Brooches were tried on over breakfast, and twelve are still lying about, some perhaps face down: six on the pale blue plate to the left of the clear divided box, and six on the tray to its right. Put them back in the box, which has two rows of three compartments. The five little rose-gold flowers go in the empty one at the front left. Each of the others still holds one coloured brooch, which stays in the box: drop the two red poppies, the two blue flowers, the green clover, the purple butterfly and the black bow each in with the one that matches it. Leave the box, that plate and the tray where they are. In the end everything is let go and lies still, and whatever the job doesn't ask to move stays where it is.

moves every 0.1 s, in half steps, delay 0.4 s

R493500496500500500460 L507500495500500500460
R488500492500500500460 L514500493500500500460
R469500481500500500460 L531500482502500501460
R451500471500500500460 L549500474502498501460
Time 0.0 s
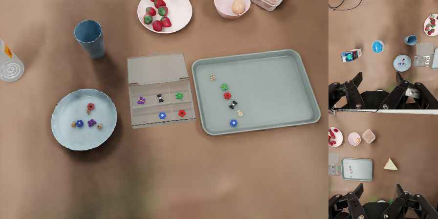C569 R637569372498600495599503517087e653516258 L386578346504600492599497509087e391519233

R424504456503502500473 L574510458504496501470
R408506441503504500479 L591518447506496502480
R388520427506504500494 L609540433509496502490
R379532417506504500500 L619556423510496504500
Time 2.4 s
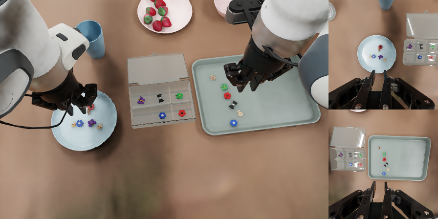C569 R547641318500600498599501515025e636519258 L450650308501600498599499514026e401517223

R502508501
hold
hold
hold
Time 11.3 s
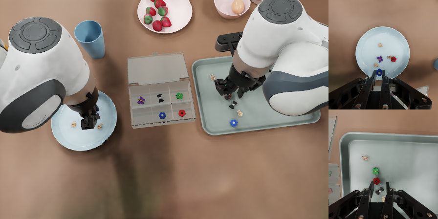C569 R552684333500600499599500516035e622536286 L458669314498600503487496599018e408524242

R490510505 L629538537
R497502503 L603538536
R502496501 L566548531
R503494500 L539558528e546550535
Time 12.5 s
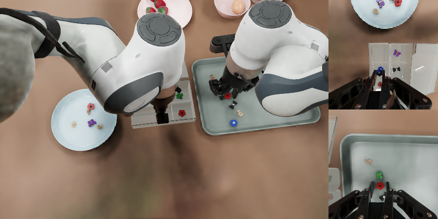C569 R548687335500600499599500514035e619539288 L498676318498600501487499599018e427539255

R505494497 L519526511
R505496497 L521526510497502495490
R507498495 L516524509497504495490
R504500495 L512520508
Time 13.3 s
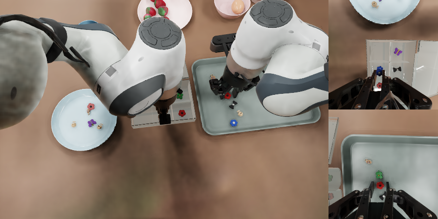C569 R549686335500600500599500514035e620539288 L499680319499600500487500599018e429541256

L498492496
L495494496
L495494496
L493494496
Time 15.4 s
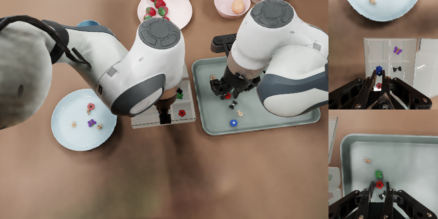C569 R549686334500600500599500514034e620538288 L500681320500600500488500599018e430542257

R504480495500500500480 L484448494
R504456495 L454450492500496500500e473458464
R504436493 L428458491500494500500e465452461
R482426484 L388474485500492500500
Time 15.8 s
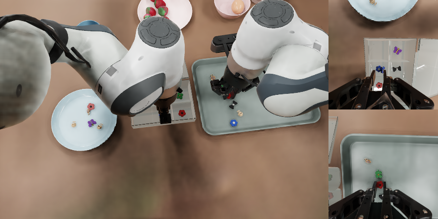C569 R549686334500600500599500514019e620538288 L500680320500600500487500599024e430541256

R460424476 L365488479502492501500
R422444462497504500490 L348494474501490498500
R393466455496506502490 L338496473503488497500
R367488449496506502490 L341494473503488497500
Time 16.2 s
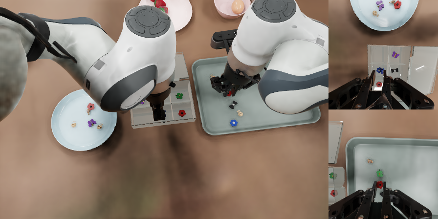C569 R548681335500600501599500515019e621536286 L494674320500600499484501599024e426536252

R353504447496506502490 L347492476503490497500
R355518451494506500490 L376488478503492497500
R362526460494504500490 L402486482505494497500
R392538478494504500490 L443488490505496497500
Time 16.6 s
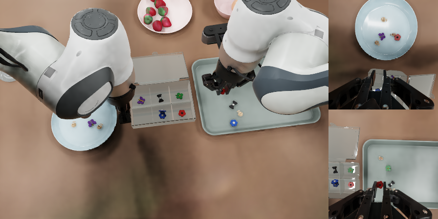C569 R539671330500600502599499514019e621533281 L471673317499600498478501598024e418529247

R419544493 L471490496
R451556505 L493494502
R470562511 L503496505
R481562510 L505498510
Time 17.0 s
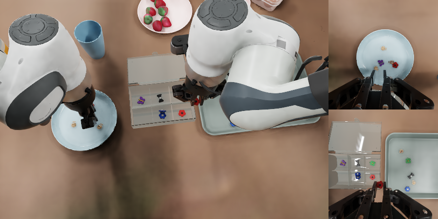C569 R521669321500600502599500512019e614537280 L451672313499600498472502596024e410524242

R482560508 L505498510
R482550506 L505500507
R481542507 L502500504
R481532507
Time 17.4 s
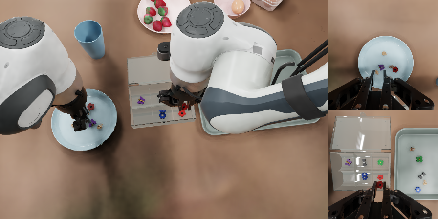C569 R515673320500600500599500511019e609543282 L448672312499600498471501596024e408523240

R481526510
R481522510
R481522510
R481522510
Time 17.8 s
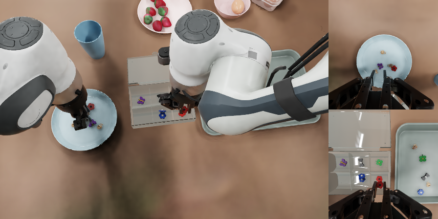C569 R515678320501600498599499511019e607545284 L448671313500600500472500596024e408523240

R483520507
R488516505
R493510505
R497502503
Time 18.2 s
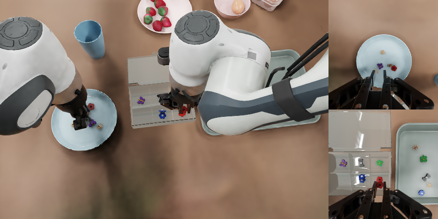C569 R515678320500600499599500511019e606546284 L448671313500600500473500596024e408523240

R500496503
R503494500
R504494498
R507496498
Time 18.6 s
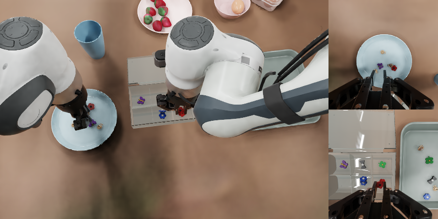C569 R512681321500600500599500511019e604548284 L449671313500600500473500596024e408523240

R505496497
R505496497
R505496497
R505496497
R507496498
R507496498500500500514 L500500500500510500512
R508496497500500500506 L500500500500518500512
R508486497500500500506 L498500499500540500512
R508476497 L496500499500558500500
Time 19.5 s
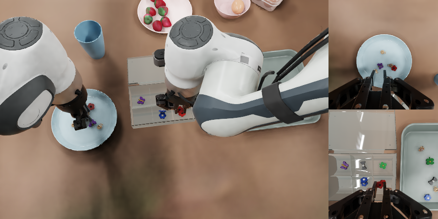C569 R512681321500600500599500511019e604548284 L449671313500600500473500596024e408523240

R513460500 L494500498500578500500
R517448504 L494500498500590500500
R544452517498496499500 L494500498502598501500
R566458528496492499500 L494498498502600501500
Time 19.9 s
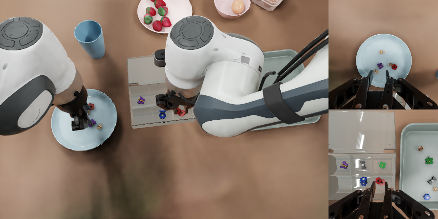C569 R512681321500600500599500511026e605547284 L449671313500600500484500599036e408523240

R595474543496486499500 L494504500502592501500
R616486553493482499500 L495510503503582503500
R626494556494480500500 L495526503503560503500
R624498555495480503500 L496540505503542503500
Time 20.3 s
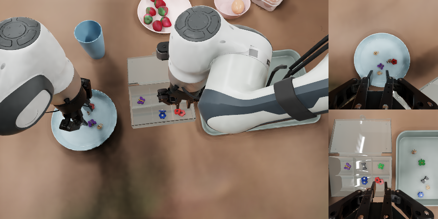C569 R515675324499600502599500511025e608543282 L449672312501600499530500595036e407523240

R608498543493482505500 L496554505502526504500
R590496533493482505500 L498562506500516503500
R556494514493486505500 L499562507500508503500
R529494504495490506500 L498558509500506503500
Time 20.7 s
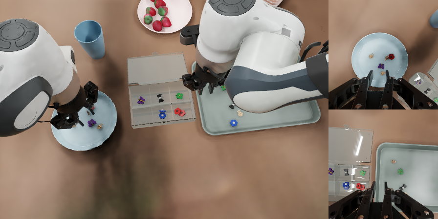C569 R532673334502600503598498518025e616538284 L448672312501600500563500578036e406523241

R505494491495494506500 L496546510
R492494488493494508500 L497536513
R489494488493496508500 L495524515
R489494491495496506500 L497518516
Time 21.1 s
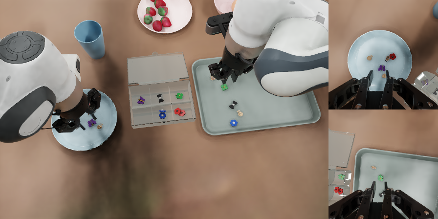C569 R548673341503600502597497524025e623535285 L448679311501600500568500573036e408525245

R489494491495496506500 L496514517
R489494491495496506500 L496514517
R492494493495498506500 L496514517
R495496496 L496514517
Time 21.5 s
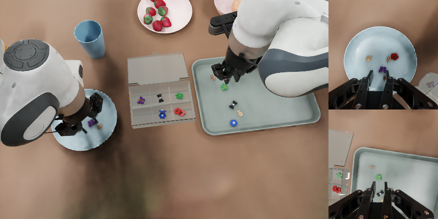C569 R549673341503600502597497525025e623534284 L448683310501600499569500572036e409527248

L498512514
L502510510
L505506504
L504502501
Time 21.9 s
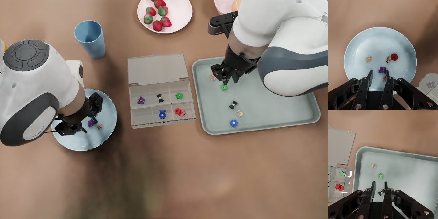C569 R547673340500600501596500526025e624534284 L448683310501600499570500572036e409527248

L504498498
L503496497
L503496497
L500496497
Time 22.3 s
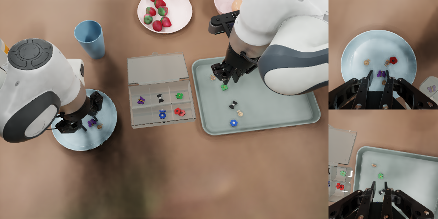C569 R547672340500600500596500527025e624534284 L447685312500600500570500572036e409528250

L498496499
L498496499
L498496499
L498496499
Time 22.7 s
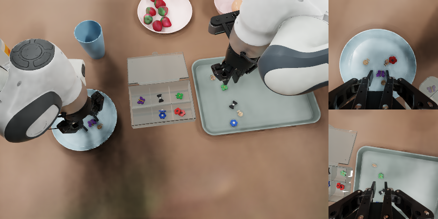C569 R547672340499600500596500527025e624534284 L448685312500600500570500572036e409529250

L498496499
R498508506500500500508 L498496499500500500463
R495516509500500500508 L498496499500500500463
R494532513500500500507 L498496499500500500464
R493548518 L498496496500500500478
R493562518 L497486495500500500478
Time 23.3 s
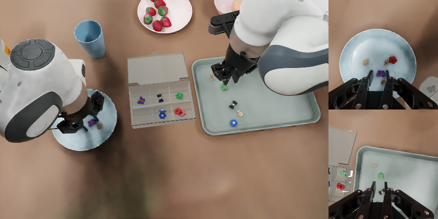C569 R547672340499600500596501527026e624534284 L448685312500600500570500572036e410529250

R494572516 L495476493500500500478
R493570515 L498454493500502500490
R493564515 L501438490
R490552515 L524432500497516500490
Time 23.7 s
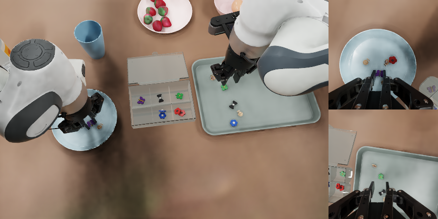C569 R547674340499600500596501526033e624535285 L448685312500600500570500572022e409529250

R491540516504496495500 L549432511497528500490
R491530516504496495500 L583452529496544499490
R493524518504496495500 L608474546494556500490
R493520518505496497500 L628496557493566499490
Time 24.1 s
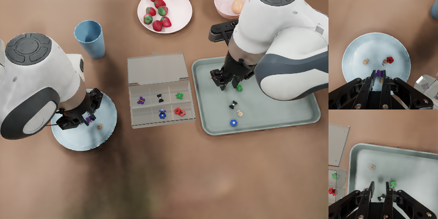C569 R548682340498600498597503525033e622538288 L448680314500600502570499571022e409527247

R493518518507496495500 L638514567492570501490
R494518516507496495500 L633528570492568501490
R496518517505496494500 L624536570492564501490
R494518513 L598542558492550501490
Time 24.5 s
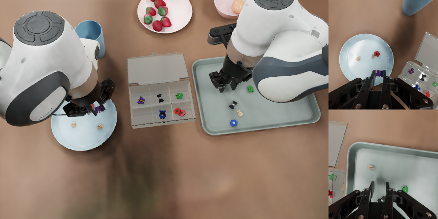C569 R548684340498600497597503525033e621539290 L459670318500600503583498556022e409525244

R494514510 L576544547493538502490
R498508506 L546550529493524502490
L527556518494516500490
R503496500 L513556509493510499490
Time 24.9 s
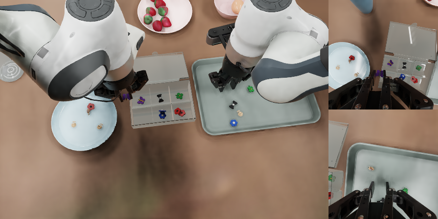C569 R547685341499600499596501527033e620540290 L477669327500600503596499527022e415531252

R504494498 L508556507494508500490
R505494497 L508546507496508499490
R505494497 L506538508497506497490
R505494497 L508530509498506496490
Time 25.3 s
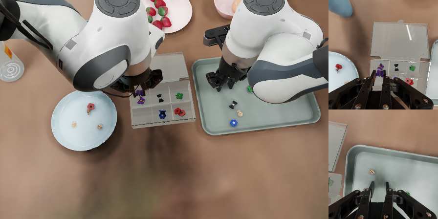C569 R546687342500600500596500527033e619542291 L484674330499600502599500517022e419537258

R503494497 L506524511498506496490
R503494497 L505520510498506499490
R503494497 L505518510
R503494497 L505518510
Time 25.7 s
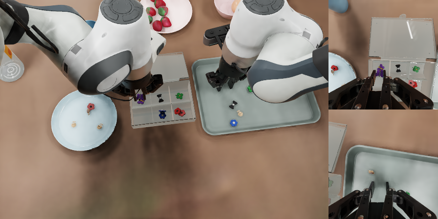C569 R547687342500600500596500527033e619542291 L484678330499600501599501516022e420540261

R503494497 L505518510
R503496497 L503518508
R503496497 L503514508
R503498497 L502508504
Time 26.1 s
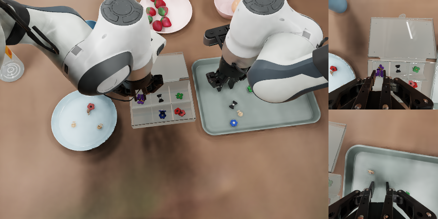C569 R547687342500600500596500527033e619542291 L484679330499600501599501516022e420540261

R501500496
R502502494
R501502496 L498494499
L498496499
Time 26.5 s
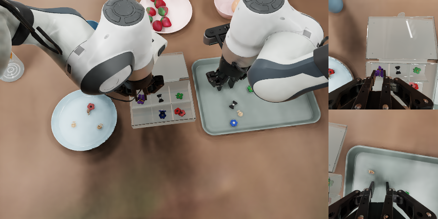C569 R547686342500600500596500527033e619542291 L484681331499600500599501514022e420542262

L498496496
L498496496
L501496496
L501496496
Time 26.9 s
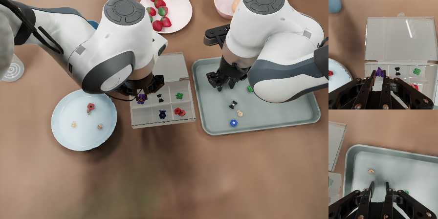C569 R547686342501600500596499527033e619542291 L485682331499600500599501513022e421542263

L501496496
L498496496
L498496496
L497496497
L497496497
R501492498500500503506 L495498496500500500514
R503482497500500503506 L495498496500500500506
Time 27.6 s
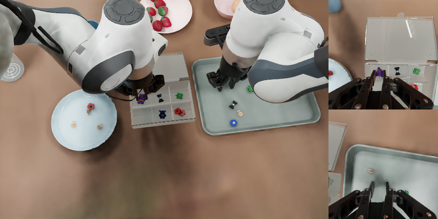C569 R547686342501600500596499527033e619542291 L485681331500600500599500513022e420542263

R503466497500500503505 L495488493500500500506
R501454498 L495478493
R514458499 L489462491
R530466496 L484450488
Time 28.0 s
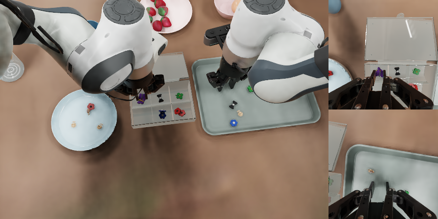C569 R547686342501600500596500527036e619541290 L485681331500600500599500514025e420542263

R559482493 L456452478
R580492490493500499500 L431458467
R591496489 L396474449
R594496489 L373486435
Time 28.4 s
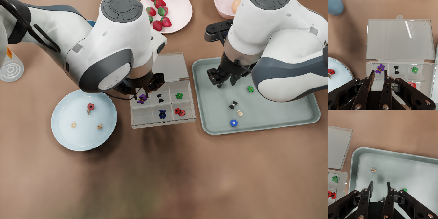C569 R547681342499600502596500527039e621538288 L484678331500600501599500513028e419540262

R574498490 L357492427497496497500
R556502490496498505500 L350494420497496495500
R529512491498498506500 L355490420497494495500
R508524494498498506500 L361488422498494496500
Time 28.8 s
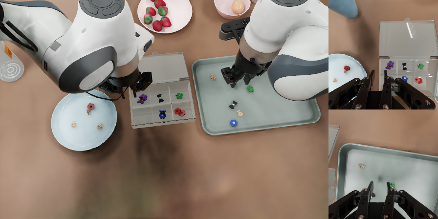C569 R558680342502600501597498526039e625535286 L474673328498600501599501512028e414534256

R500530497496496505500 L387484434501496496500
R499534502 L410482446
R498532506 L446482464
R496532507 L473484479
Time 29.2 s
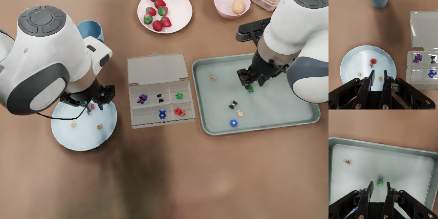C569 R567681340501600501597498526039e629532285 L451674319498600500599502513028e406527248

R495526509 L494486492
R494522510 L506490500500496494500
R494518510 L510494504500496494500
R492516512 L509494505498496496500
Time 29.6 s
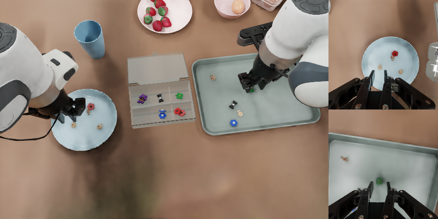C569 R568683339501600500597499525039e629532285 L436673311498600500599502513028e401522239

R492516512 L509494505
R494516510 L509494505
R492512509 L509494505
R492508506 L508494507
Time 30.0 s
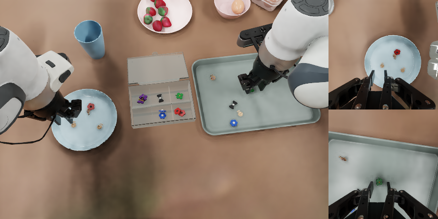C569 R568684339501600500597499525039e628533286 L435672310498600500599502513028e401521237

R492502503 L506494505
R494498500 L506496502
R498496499
R501496498
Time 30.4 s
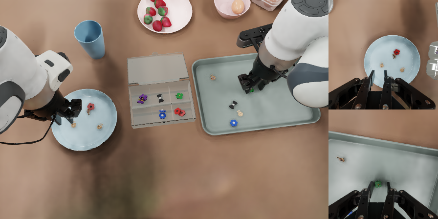C569 R568686340500600500596500527039e628534288 L435672310500600500599500514028e401521237

R504496498
R504496498
R504496498 L496500499
R504496498 L496500502
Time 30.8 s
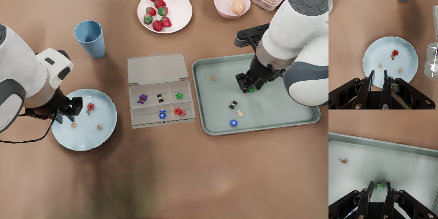C569 R566686340499600499596501527039e627535288 L436671311500600500599500514028e401521237

R504496498 L497500500
R504496498
R504496498
R504496498
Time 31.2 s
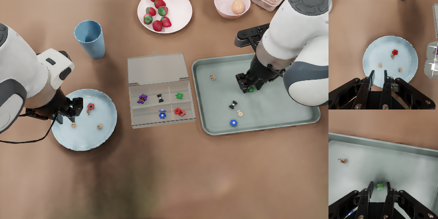C569 R566686340499600499596501527039e627535288 L436671310500600500599500514028e401521237

R503496497501500498461 L499508504
R503496497501500498461 L501516508
R503496497501500498462 L500532513
R505496497501500498479 L500548516
R507486495501502498482 L503562515
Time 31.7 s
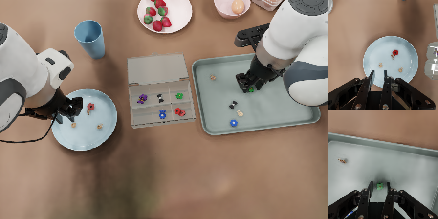C569 R566686340499600499596501527038e627535288 L436671310500600499599500514028e401521237

R508476494501502498482 L505574515
R504454493500502500482 L507574514
R501436493 L508568512
R474426491 L508556512
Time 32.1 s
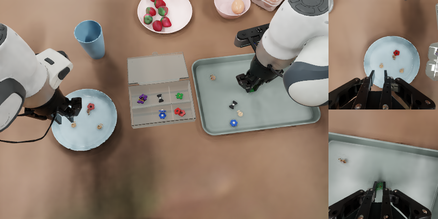C569 R566686340500600499596501527017e627535288 L435673310500600499599500515028e401522239

R451426489502502501490 L508544512
R411446487499506502490 L506534511
R380468489499510502490 L508528509
R346490488499514502490 L508526509
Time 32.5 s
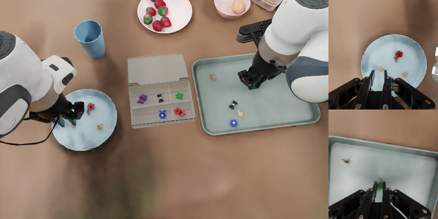C569 R567681341500600500596500526017e628532285 L435680311500600498599500514028e402524245

R323508490499518502490 L508526509
R312522494496518502490 L508526509
R313534502497518500490 L506526508
R331538512497518500490 L506526508
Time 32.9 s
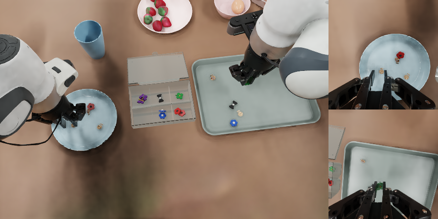C569 R556670338500600501597499526017e627530280 L435682311500600498599500514028e402526247

R347540518498516499490 L508524509
R381542524500514500490 L508522507
R409542529501512498490 L506516505
R444552531501510498490 L502508504
